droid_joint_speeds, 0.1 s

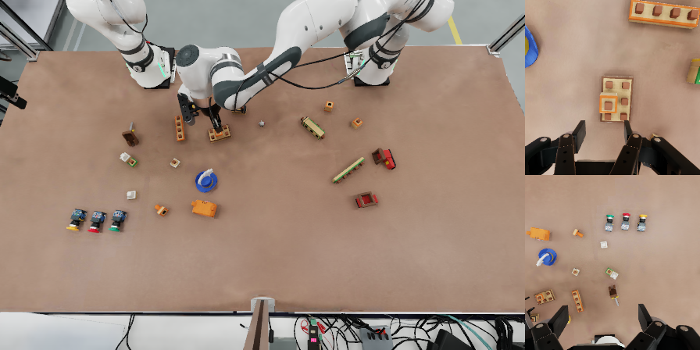R joints -2 -7 -2 -95 0 87 -3, 506 -557 494, -3 0 -100, -1 -100 0, 89. L joints -50 58 -29 -60 26 110 -5, 318 -169 106, -3 3 -100, -95 -32 2, 54. Camera 826 28 928, -33 -2 -94, 0 100 -2

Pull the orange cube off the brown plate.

[0.00, 0.00, 0.00, 0.00, 0.00, 0.00, 0.00, 0.00, -0.06, 0.11, 0.01, 0.16, 0.03, -0.04, 0.07, 0.40]
